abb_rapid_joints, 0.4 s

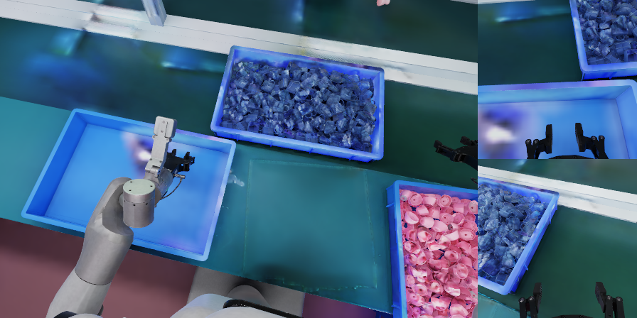R joints 19 39 9 -74 6 39 52, 557 -444 169, 74 30 -60, 36 -93 -2, 70. L joints 19 29 -4 -131 -56 60 36, 394 275 119, 71 1 -71, 0 -100 -2, 32. Camera 139 53 860, 35 7 -93, 20 -98 0
T_ROB_R: MoveAbsJ [18.7,38.6,9.5,-74.2,6.2,38.8,51.9], vmax, fine, tool0;
T_ROB_R: g_MoveTo 70.0;
T_ROB_L: MoveAbsJ [19.3,29.1,-3.8,-131.2,-55.9,60.3,35.9], vmax, fine, tool0;
T_ROB_L: g_MoveTo 31.6;

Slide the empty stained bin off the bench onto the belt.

T_ROB_L: MoveAbsJ [12.8,19.3,18.3,-131.8,-54.4,57.5,55.8], vmax, fine, tool0;
T_ROB_L: g_MoveTo 31.5;
